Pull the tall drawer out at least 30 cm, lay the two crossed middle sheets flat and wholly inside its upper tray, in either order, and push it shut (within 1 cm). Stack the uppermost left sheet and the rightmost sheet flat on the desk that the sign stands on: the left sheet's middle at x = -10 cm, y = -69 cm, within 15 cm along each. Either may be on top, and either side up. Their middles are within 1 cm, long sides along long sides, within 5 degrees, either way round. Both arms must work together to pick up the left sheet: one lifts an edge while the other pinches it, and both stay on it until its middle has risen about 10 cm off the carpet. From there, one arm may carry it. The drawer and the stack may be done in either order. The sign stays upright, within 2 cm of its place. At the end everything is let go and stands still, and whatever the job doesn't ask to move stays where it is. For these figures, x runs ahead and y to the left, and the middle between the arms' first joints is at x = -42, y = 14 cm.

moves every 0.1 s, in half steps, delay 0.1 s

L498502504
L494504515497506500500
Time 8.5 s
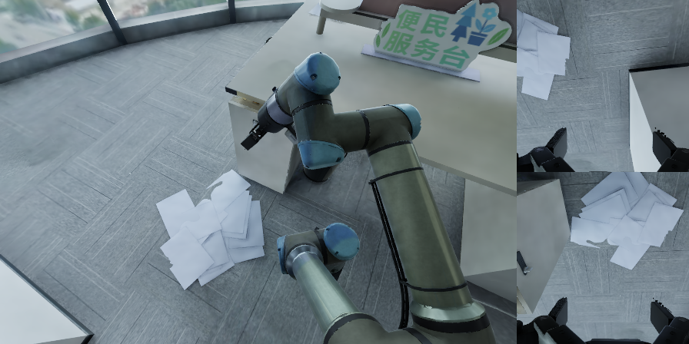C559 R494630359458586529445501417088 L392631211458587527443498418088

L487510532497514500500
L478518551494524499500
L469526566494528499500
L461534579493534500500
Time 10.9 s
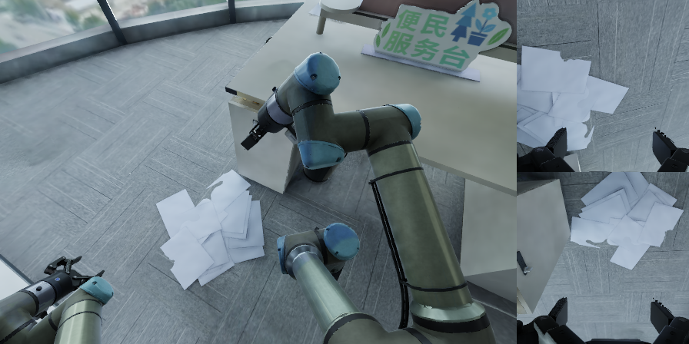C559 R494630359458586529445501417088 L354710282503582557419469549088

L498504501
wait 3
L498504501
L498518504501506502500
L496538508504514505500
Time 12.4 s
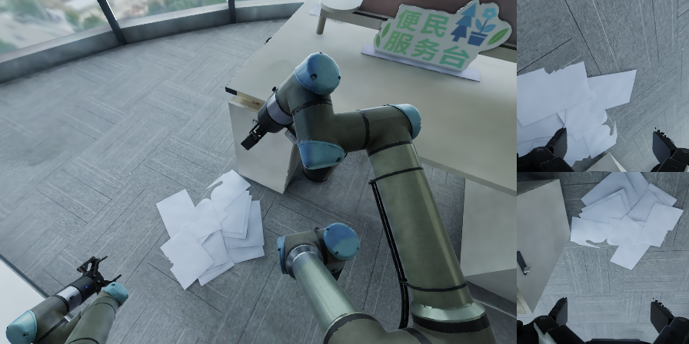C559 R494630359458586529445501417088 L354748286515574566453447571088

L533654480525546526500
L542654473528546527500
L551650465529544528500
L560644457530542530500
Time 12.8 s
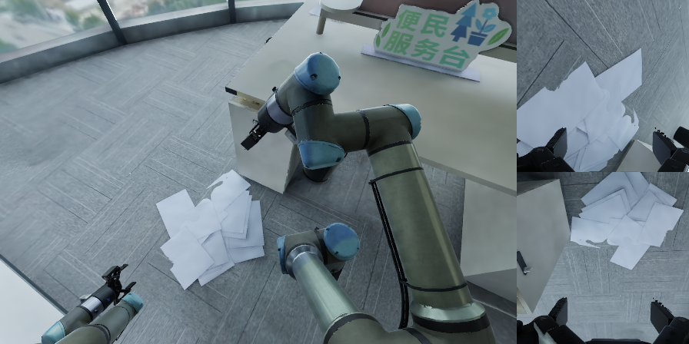C559 R494630359458586529445501417088 L361775282523565572485429569088

L567636453530538530500
L572624449530536527500
L573612448530532527500
L573598448528530527500
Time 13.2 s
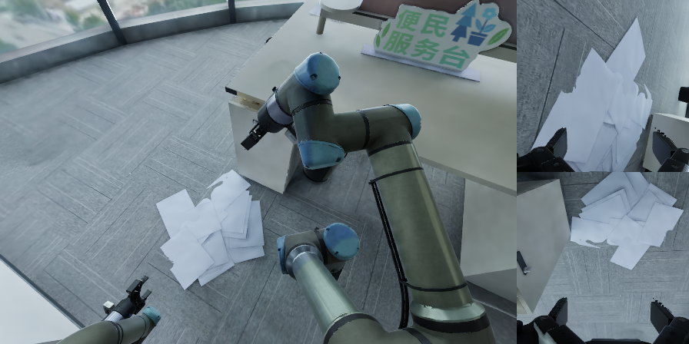C559 R494630359458586529445501417088 L373798273530556578513417554088

L570586453524524525500
L562570456520520520500
L552554463518516517500
L541538472514512512500
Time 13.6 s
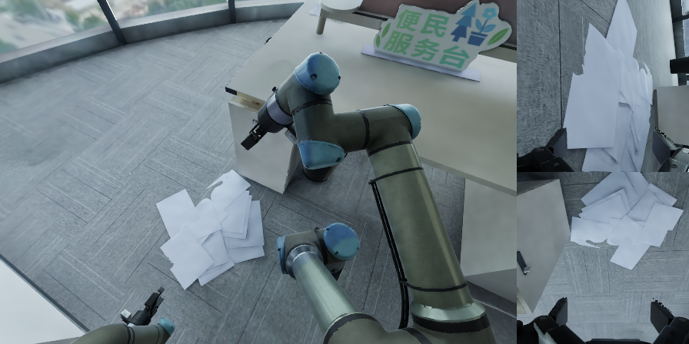C559 R494630359458586529445501417088 L385811265533549581531414540088

L527524482509508508500
L511510492
L503502498
hold
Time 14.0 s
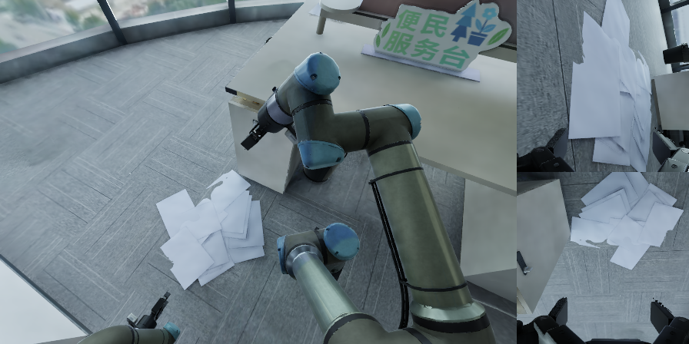C559 R494630359458586529445501417088 L388814263534547581536414535088

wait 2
R497500502
R490502510497500500500
R478504521494500499500
R466506535490502500500
R452510546489502498500
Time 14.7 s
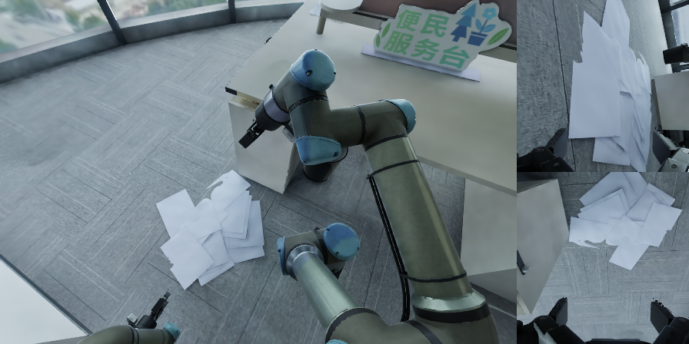C559 R491631362458587527445499417088 L388814263534547581536414535088

R436518555486502498500
R417530559485502496500
R399544563482502496500
R379560563482502496500
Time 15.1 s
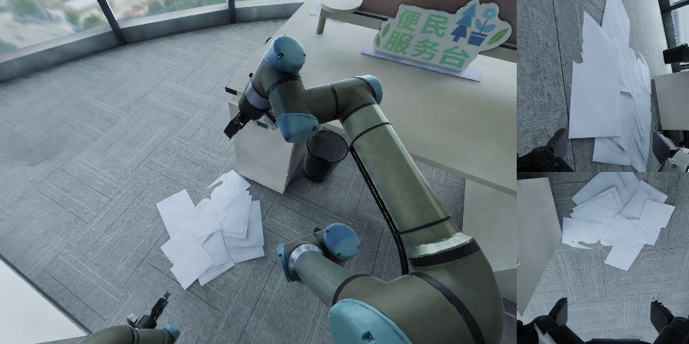C559 R478635372460590519443492418088 L388814263534547581536414535088

R360578560481502494500
R340598550481504492500
R324620534482504489500
R309644515482506486500
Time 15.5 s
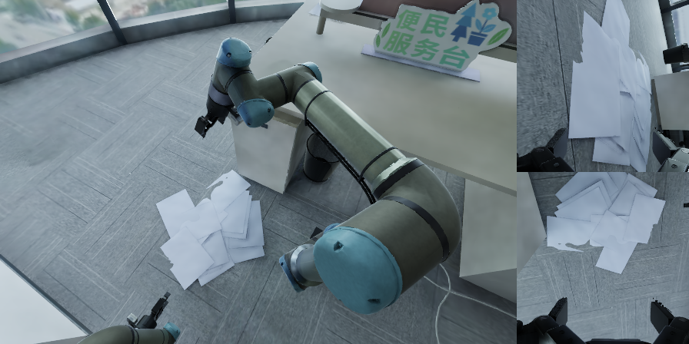C559 R450652382465593509441485421088 L388814263534547581536414535088

R298668494482506486500
R292690468484506485500
R296712440486504485500
R303730413490504483500
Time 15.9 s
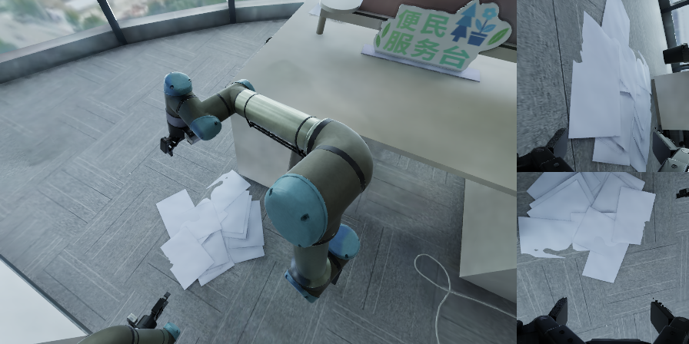C559 R414684377474596500437483424088 L388814263534547581536414535088

R377652435494502489500
R387660419496504488500
R389684395496504488500
R400668403496504488500
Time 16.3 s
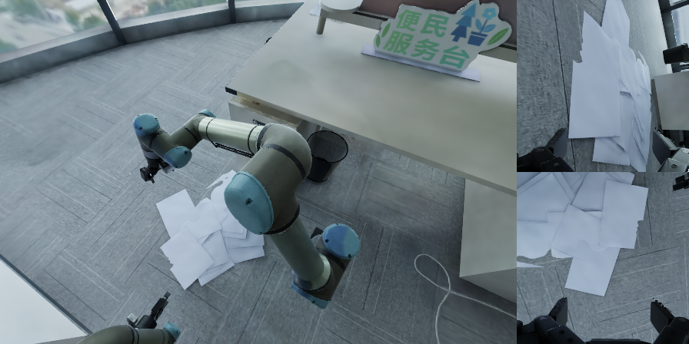C559 R389717362482598497434486426088 L388814263534547581536414535088

R418668394497502490500
R426684378499504488500
R435666386499502488500
R455662386500502490500
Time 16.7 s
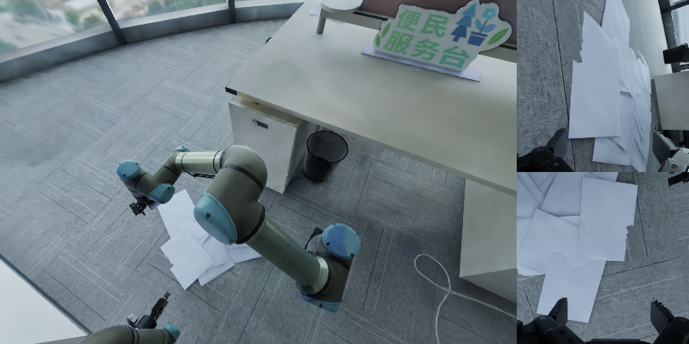C559 R375750340489599496431490428088 L388814263534547581536414535088

R464672375503502490500
R464732328503504488500
R484710342503504488500
R501688357503502490500
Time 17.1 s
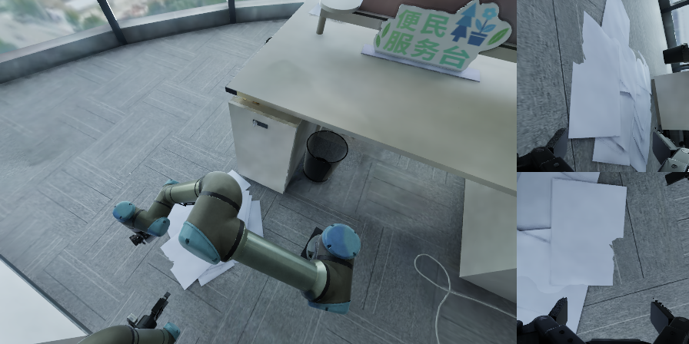C559 R370782316495600498430495429088 L388814263534547581536414535088

R511660377504502492500
R516630401502502493500
R516594428501502494500
R512558456
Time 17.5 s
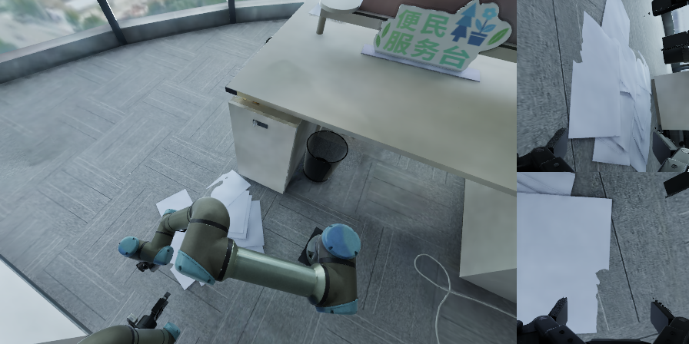C559 R372807297500600499429499430088 L388814263534547581536414535088

R506526481
R502508496
hold
hold
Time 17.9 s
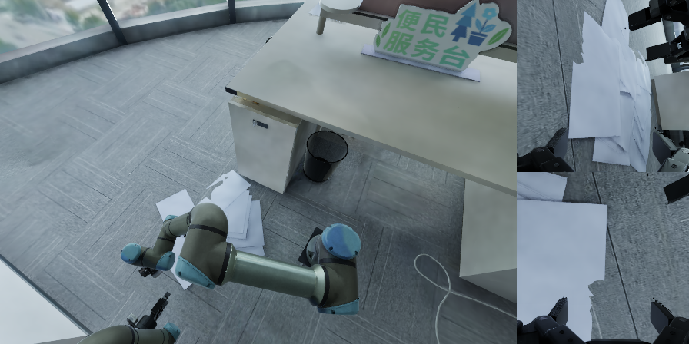C559 R373810295500600499429499430088 L388814263534547581536414535088

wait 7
R500550503502502499500
R506642508502506499500
R510680510501510502500
R512622506500506500500
R505536504
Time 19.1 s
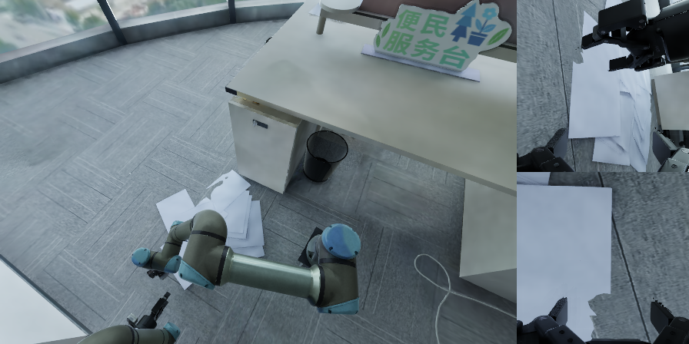C559 R375834296500600500426500433088 L388814263534547581536414535088

hold
R497496502
R496496501
R496496501
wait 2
R498502501501500502460
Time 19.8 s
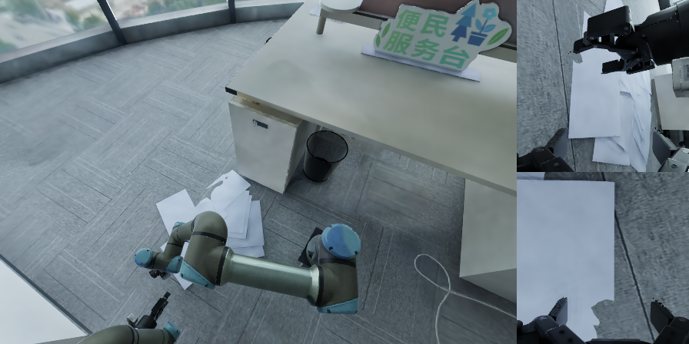C559 R375834296501600500426500433088 L388814263534547581536414535088

R498508501501500502460
R498512501500500500460
R502516499499500498473
R502514499499500498489
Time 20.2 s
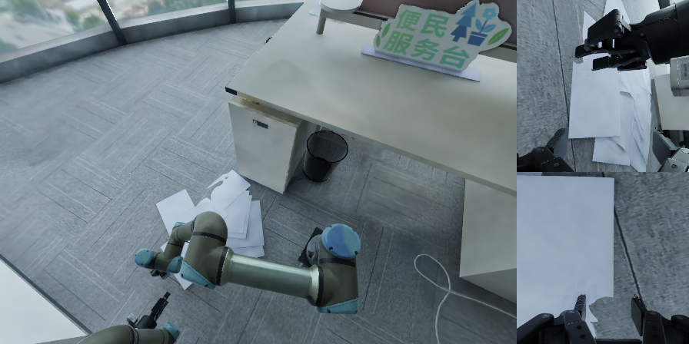C559 R374835296500600500426500433045 L388814263534547581536414535088

R503514500
R503512500
R503512500
R502510499
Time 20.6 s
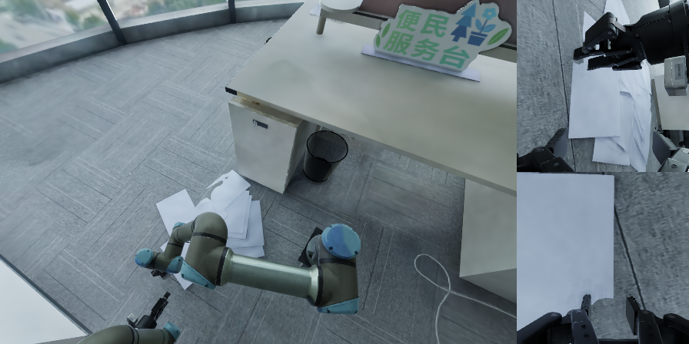C559 R374836296500600500426500433041 L388814263534547581536414535088

R503512500
R504510499
R504510499
R502510499
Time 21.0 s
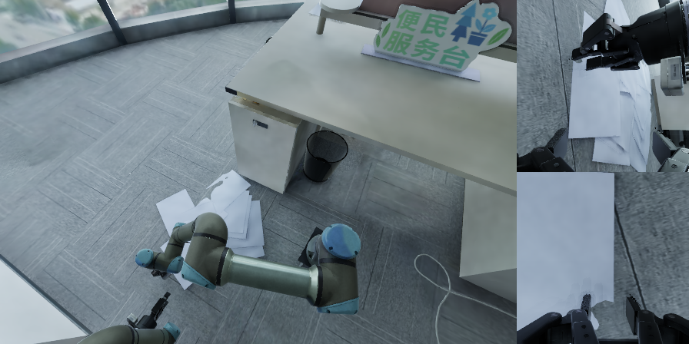C559 R374837297500600500426500433041 L388814263534547581536414535088

R502512499
R502512499
R504510499
R503510500
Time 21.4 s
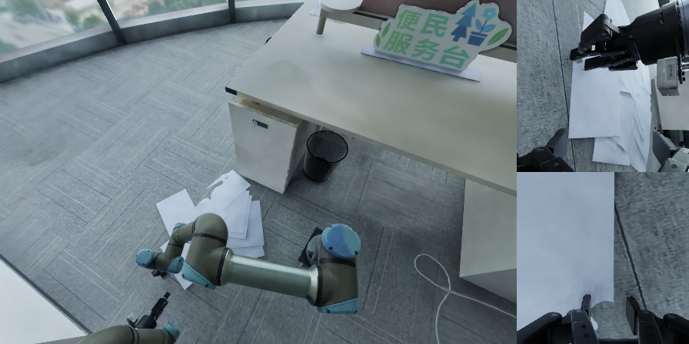C559 R374838297500600500426500433041 L388814263534547581536414535088

R503510500
R503510500
R504508499500500500460
R503506500500500500460
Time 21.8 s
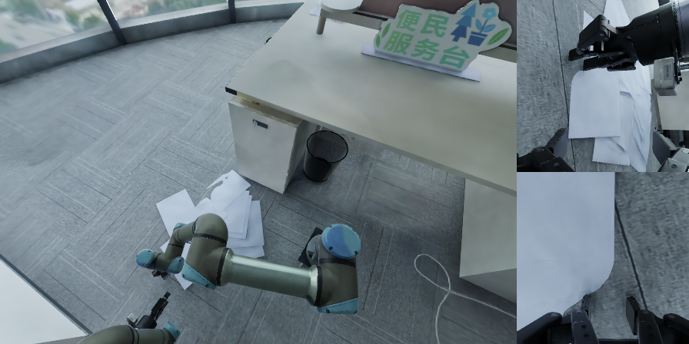C559 R373839297500600500426500433039 L388814263534547581536414535088

R502504499500500500462
R504504499500500500479
R504504499500500500492
R504504499500500500492
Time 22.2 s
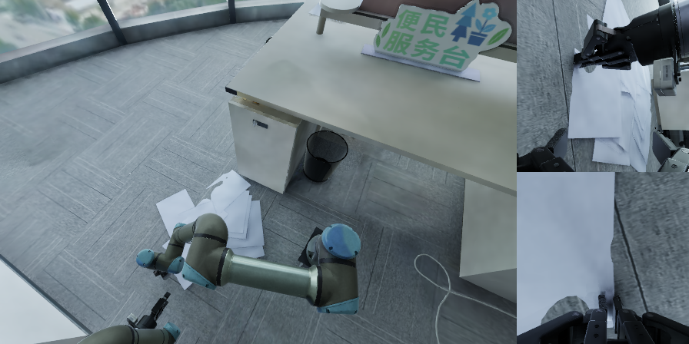C559 R374840297500600500426500433009 L388814263534547581536414535088

R502502499499500498492
hold
hold
hold
